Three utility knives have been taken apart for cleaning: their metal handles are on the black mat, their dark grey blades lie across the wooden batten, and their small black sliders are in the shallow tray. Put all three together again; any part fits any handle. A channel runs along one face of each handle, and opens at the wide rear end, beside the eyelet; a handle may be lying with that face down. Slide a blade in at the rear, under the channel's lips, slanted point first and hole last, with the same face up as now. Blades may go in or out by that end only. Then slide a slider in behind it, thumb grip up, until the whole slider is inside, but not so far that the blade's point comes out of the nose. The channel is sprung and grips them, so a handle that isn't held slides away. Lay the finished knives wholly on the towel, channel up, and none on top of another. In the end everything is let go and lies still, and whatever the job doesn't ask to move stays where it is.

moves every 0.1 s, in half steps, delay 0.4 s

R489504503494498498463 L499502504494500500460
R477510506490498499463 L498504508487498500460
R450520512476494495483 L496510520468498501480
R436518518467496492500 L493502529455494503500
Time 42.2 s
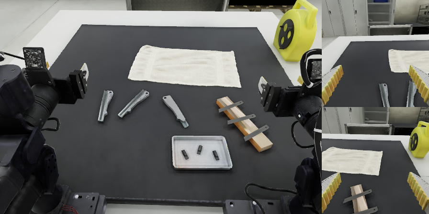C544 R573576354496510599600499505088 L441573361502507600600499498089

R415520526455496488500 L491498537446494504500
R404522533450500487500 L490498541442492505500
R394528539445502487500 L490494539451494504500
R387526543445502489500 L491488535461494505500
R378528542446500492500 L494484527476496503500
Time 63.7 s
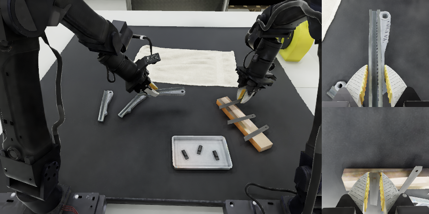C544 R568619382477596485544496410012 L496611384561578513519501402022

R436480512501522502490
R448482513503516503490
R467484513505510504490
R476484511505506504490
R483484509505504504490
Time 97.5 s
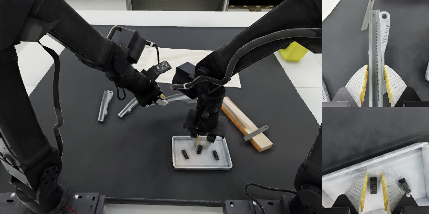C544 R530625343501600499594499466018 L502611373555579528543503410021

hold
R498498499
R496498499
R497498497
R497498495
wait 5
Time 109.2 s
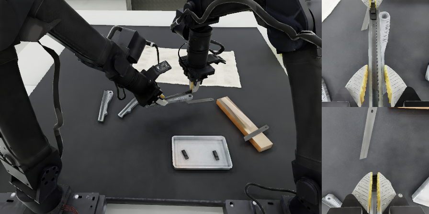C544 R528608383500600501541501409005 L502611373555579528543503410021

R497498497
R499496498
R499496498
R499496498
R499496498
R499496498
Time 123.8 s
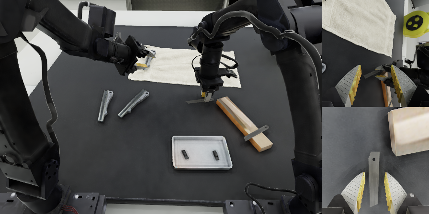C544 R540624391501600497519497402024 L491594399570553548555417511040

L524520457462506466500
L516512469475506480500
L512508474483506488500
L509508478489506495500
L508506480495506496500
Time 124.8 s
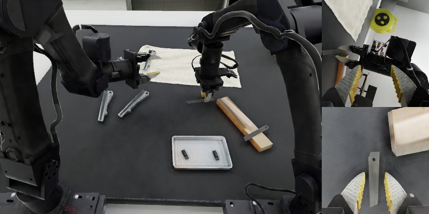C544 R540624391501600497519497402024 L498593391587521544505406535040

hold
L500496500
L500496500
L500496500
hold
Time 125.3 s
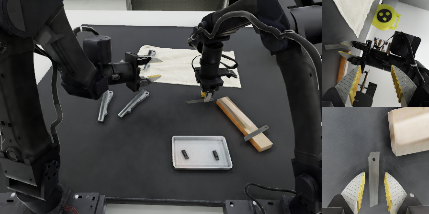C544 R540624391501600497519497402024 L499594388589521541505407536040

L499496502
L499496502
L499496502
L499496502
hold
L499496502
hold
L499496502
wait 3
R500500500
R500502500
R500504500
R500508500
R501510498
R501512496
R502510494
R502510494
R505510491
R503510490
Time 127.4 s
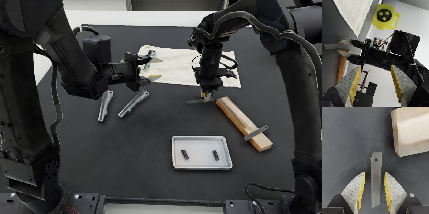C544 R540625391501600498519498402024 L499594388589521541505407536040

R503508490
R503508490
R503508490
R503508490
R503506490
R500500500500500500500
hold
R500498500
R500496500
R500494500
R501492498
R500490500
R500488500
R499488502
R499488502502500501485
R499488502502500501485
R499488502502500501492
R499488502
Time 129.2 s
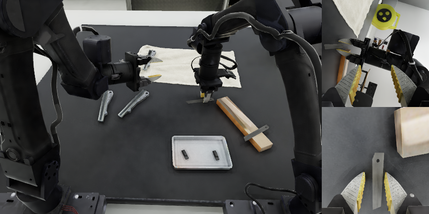C544 R540626392501600499520498402024 L499594388589521541505407536040

R499490504
R499490504
R499490504502500501507
R499490504
R499490504
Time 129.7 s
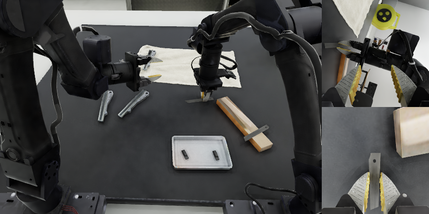C544 R540626392501600498519498402012 L499594388589521541505407536040

R499490504
R498490506
R498490506
R498490506
R498490506
R498492506
R498492506
R499496504
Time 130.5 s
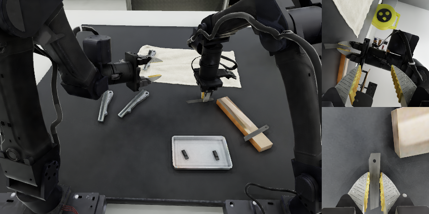C544 R540626391501600498519497402012 L499594388589521541505407536040

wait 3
R500488500
R500476500
R498456501503498503500
R493442504508496509500
R481440507518488522500
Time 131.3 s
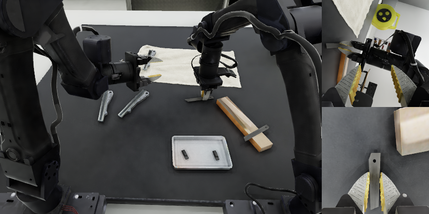C544 R540624392500600499520499402012 L499594388589521541505407536040

R472446508527480535500
R469466499528474546500
R468484488527468550500
R464496481524464551500
R459496477525462554500
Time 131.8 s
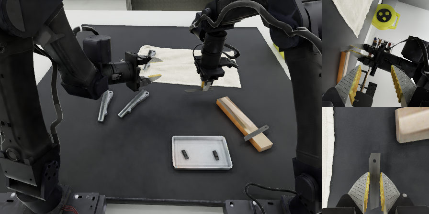C544 R539615393497600504521505402012 L499594388589521541505407536040

R455492478527460556500
R455490478527460556500
R453490475527460556500
R452488473529460557500
R452486471528458559500
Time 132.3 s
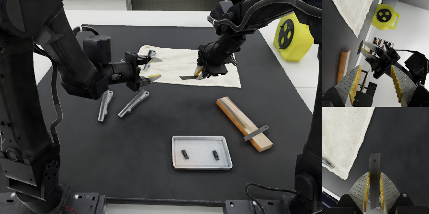C544 R532607398458585531530545416012 L499594388589521541505407536040

R453486469526458558500
R456496468522458557500
R457518462515458555500
R465536458504460549500
R471540458495462544500
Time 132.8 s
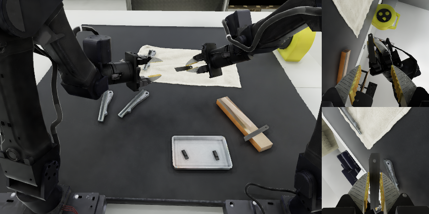C544 R523599402424551541523579444012 L499594388589521541505407536040

R481546461484470531500
R490552465475478520500
R495548475476486511500
R499544483477492506500
R500546485479494502500
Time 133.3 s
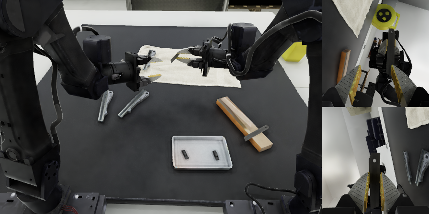C544 R515590403406511532504597478012 L499594388589521541505407536040

R501542490484496499500
R501542490487496500500
R502542492488498498500
R502536494490498499500
R502520494494500498500
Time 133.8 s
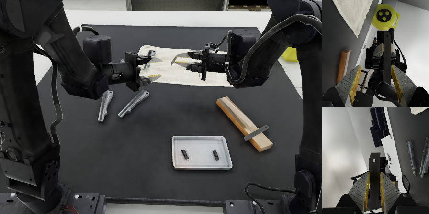C544 R513592400403504523497596472012 L499594388589521541505407536040

R503512497
R503508497
R503508497
R503506497
R502504499
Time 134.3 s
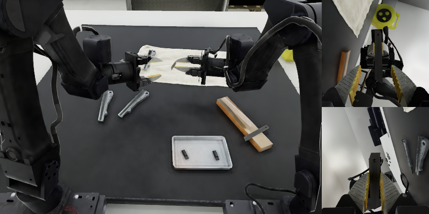C544 R513596399403505522498595468012 L499594388589521541505407536040

hold
hold
hold
L509500499500502500492
L517498499500502500492
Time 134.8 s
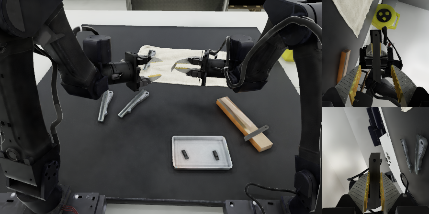C544 R513597399403505522498594467012 L499594388589521541505407536040

L534498498
L547500496498502501500
L545504497
L538510499495500503500
L527514502493498502500
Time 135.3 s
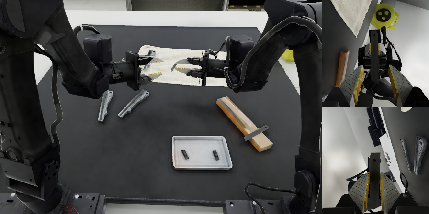C544 R513597399403506522498594467012 L500593388589520541505406535033

L523518501493498502500
R496500499 L519518500493500502500
R494500498 L516518496493502502500
R494500498 L512518495495504503500
R494500498 L512518495496504501500
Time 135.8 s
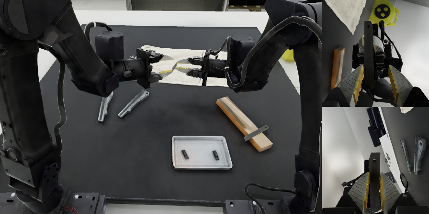C544 R514597399403506522498594467012 L507591388589520540506406534033

R494500498 L512518495496504501500
R494500498 L512518495496504501500
R495500496 L511516493496504501500
R497500497 L504514493
L498506499
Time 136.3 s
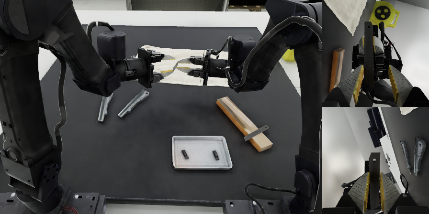C544 R515597400403506523498594467012 L508591389589521541506406534033

L496504499
L496502499
hold
hold
hold
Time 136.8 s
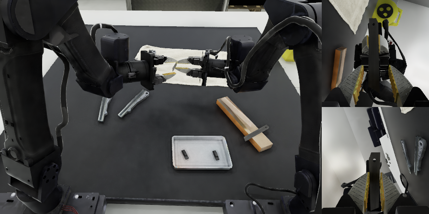C544 R514597399403506523498595467012 L510593388589522540507407536033

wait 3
L500504500
L498506499
L498508499
L498508501
L498508501
L498506501
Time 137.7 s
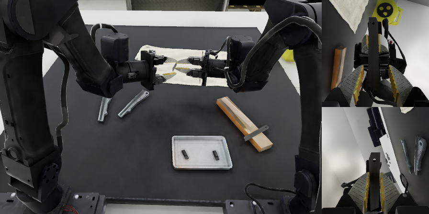C544 R514597399403506522498594467012 L510593388590521539507407536033

L498504501
L498504501
hold
hold
hold
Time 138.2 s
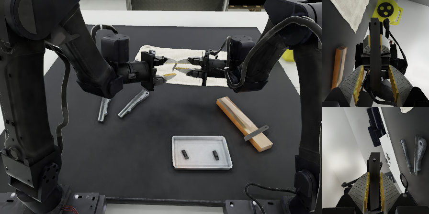C544 R514597399403506522498594467012 L510594388590521539507407536033

hold
L498500501499498502476
L498500501499498502476
L498500501500498500489
hold
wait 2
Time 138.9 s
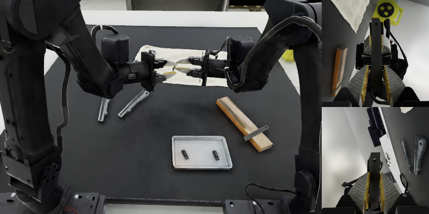C544 R514597399403506522498595467012 L510594388590522539507407536016

L498500501499498502505
hold
hold
hold
hold
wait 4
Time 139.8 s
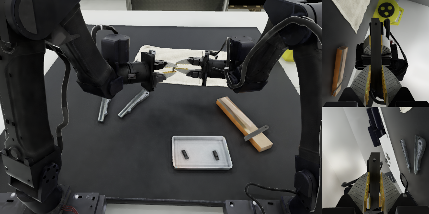C544 R514598399403506522498594467012 L510594388590522539507407536013

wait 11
R499498502500500500523
R499498502500500500523
R499498502500500500513
L503498497
L504498495
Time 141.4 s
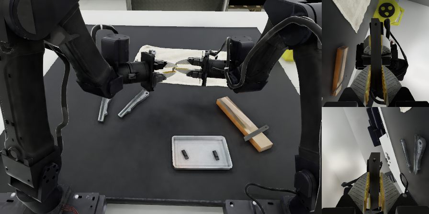C544 R514598399403506522498594467017 L510594388589523539507407537013

L503498497
R500498500 L503498497
R502498501 L503498497
R515496498 L503498497
R527496494 L503498497
R550494488497500497500 L501500496504506501500
R569492479494502492500 L501502496509508505500
R558482474485504474500 L498508493524518518500
R541470477481508459500 L494516492537528530500
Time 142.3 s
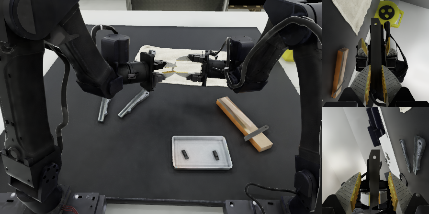C544 R514598399403506522498594467035 L510594388589523540507407537013

R521452487496506446500 L492514491555538540500
R515448513506508439500 L495498494571548543500
R513466519499510435500 L497492495582554546500
R510480516488510431500 L497490495588556546500
R514486515479514431500 L497492497592558547500
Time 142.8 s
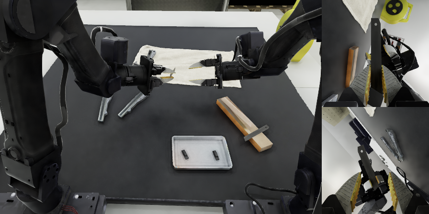C544 R525602393405525521507578437035 L508598386589529535517407533013

R518486518477516432500 L496494501592558547500
R521492515471518430500 L494494505592560547500
R521506513465520431500 L493496508592560547500
R516524509458522431500 L490500512594558550500
R513528506458524431500 L490506514593556551500
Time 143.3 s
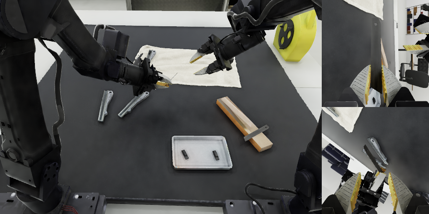C544 R527593390427567513534552422035 L505604382585550518552415488013

R487540500469522444500 L490508512589554552500
R464552493482520457500 L491510510584554553500
R457554485489516474500 L495508509575550548500
R457550483493512483500 L495508511566544545500
R474540488495512490500 L496504511550532534500
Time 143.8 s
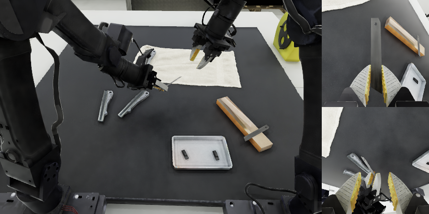C544 R527589389463593494542512410035 L502607381573566515558450436013

R485542487492510491500 L497502510538522526500
R496538486490508491500 L500498508524514518500
R501534490492506493500 L503498503515508511500
R502532492492504493500 L504500501508504507500
R502532492494504494500 L506498500505502506500
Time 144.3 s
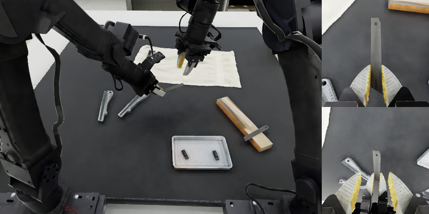C544 R518593387473596493539504408035 L500609381561576524544493410013

R502530492494504494500 L506498500505502506500
R502530492494504494500 L506498500
R502524492494502494500 L504498501
R501516496
R501508498
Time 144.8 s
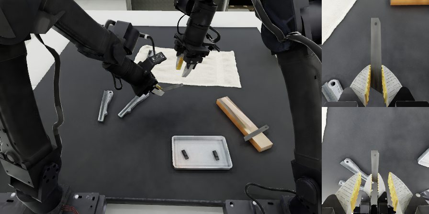C544 R518595386474596492537503407035 L500609381558577527541502409013

L502496501
L502496501
L502496501
L501498502
hold
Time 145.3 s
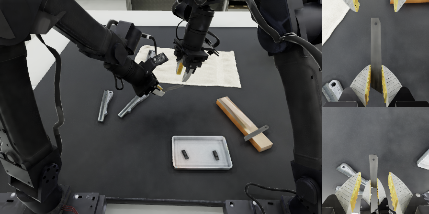C544 R518598385477597490536499407035 L500609381556578528540504408013

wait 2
R500508500502498501495
R500518500502498501495
R502530501502498499500
R502536501503496497500
R502532501
R502530499
R504526501
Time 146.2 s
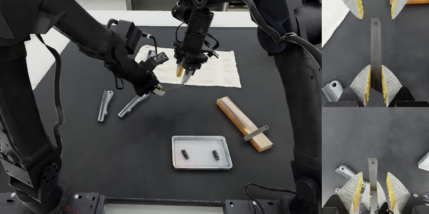C544 R518600385477597490536499407031 L500609381556578528540504408013

R502524499
R502516501
R502510501
R502506501
R502504501
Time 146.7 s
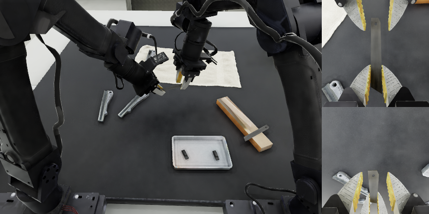C544 R518606385478597491537499407031 L500609381556578528540504408013

R502504501
hold
hold
hold
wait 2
R499500502500500500478
